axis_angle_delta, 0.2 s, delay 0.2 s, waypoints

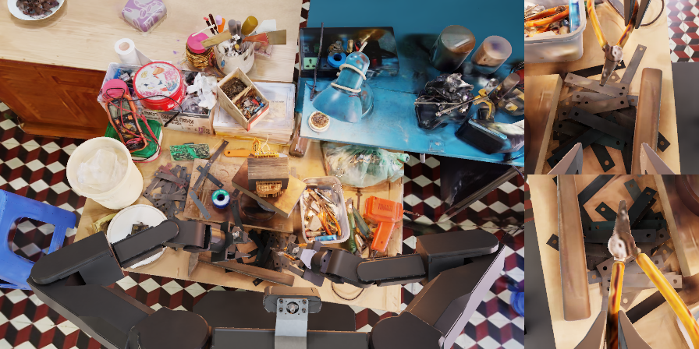R 229 -48 132, 18 53 -83, 94 -34 -1, 7. L 258 92 150, -3 -77 -64, -100 4 0, 37. Camera 49 50 1267, 35 0 -93, 3 -100 1

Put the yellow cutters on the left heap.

right position: -0.2 1.0 -0.4; rotation: 0.27 -0.26 0.92 2.8; gripper: 0.0
left position: -0.5 -1.6 0.0; rotation: -0.28 0.01 -0.96 2.0; gripper: 3.8
